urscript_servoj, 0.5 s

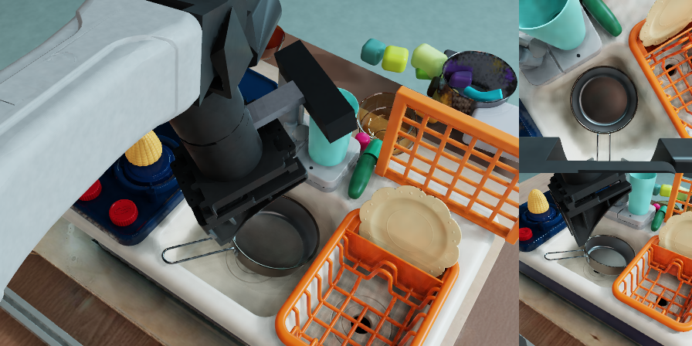R joints 13 78 64 -66 11 41, 224 46 75, 21 -15 -97, -49 -87 3, 30. Camera 17 -154 552, 48 34 -81, 58 -81 0
servoj([0.2245, 1.3646, 1.1195, -1.1497, 0.1939, 0.7160])
rq_move(151)

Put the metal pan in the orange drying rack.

servoj([0.2246, 1.3621, 1.1174, -1.1266, 0.1953, 0.7295])
rq_move(149)
